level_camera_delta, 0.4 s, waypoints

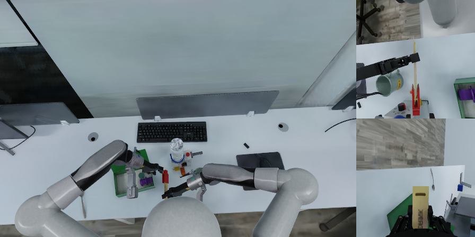R -80 1091 192, -82 48 -29, -50 -87 -2, 26. L -126 1043 300, 50 86 -6, -86 50 -4, 34. Camera 1252, -2 87 50, 100 2 0

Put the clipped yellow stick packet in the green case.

R500500500500500500475 L533543495500501500501
